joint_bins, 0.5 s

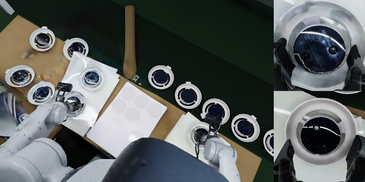R joints -67 -55 53 -102 -56 22 70, 415 -189 70, 37 10 -93, 26 -97 0, 98. L joints 132 -58 -109 -112 42 18 -41, 195 479 38, 38 17 -91, 42 -91 0, 96. Camera 163 51 1064, 26 16 -95, 53 -85 0

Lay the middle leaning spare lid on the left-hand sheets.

125 124 125 140 127 125 116 205 129 128 127 127 128 128 128 205
